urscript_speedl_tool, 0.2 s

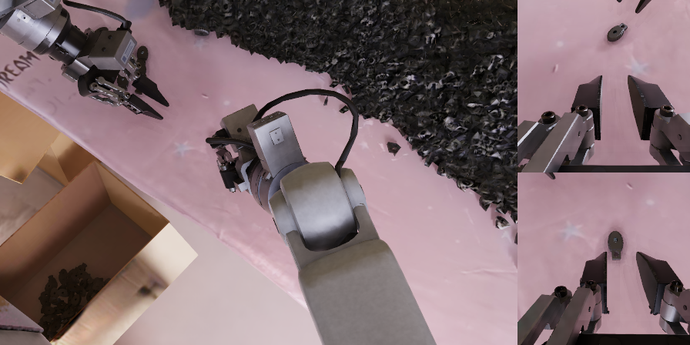R -41 940 521, -35 70 63, 88 1 47, 27. L -142 926 579, 71 66 -23, -31 1 -95, 23. Camera 973, 0 89 46, 100 0 0

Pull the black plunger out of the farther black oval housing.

speedl(in_tool([0.001, 0.003, 0.028, 0.07, -0.04, -0.12]), a=5) # right
rq_move(189) # right
speedl(in_tool([-0.008, -0.005, 0.012, -0.10, -0.03, 0.11]), a=5) # left
rq_move(197) # left
